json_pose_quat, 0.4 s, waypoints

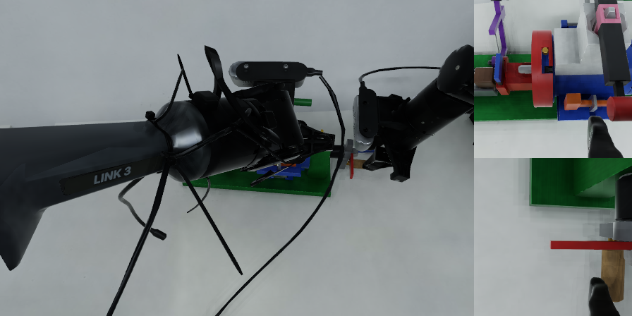R 453 -179 62, 31 31 -90, 95 -14 27, 31. L 389 -17 159, 68 -10 -72, -15 -99 0, 28. Camera -12 20 547, 69 4 -72, 0 -100 -5
{"right": {"position": [0.453, -0.179, 0.062], "rotation": [0.014, -0.722, -0.654, -0.225], "gripper": 0.031}, "left": {"position": [0.389, -0.017, 0.159], "rotation": [0.029, 0.925, -0.069, 0.371], "gripper": 0.028}}

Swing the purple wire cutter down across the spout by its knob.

{"right": {"position": [0.450, -0.182, 0.062], "rotation": [0.019, -0.726, -0.654, -0.213]}, "left": {"position": [0.409, 0.019, 0.201], "rotation": [0.012, 0.935, -0.050, 0.350], "gripper": 0.030}}
